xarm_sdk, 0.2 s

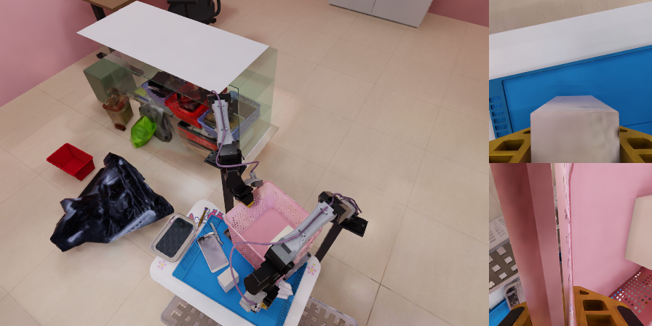R 211 -57 124, 19 61 -77, 25 73 64, 2. L 506 144 96, 42 -4 -91, -16 -99 -3, 40. Camera 719 213 1182, -52 -30 -80, -49 87 0
right.set_servo_cartesian([210.8, -56.8, 124.0, 140.1, -0.9, 162.1])
right.set_gripper_position(20)
left.set_servo_cartesian([505.8, 144.0, 96.4, -178.4, -24.8, -9.6])
left.set_gripper_position(360)

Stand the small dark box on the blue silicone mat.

right.set_gripper_position(0)
left.set_servo_cartesian([511.8, 138.1, 90.1, -179.7, -26.5, -9.9])
left.set_gripper_position(306)
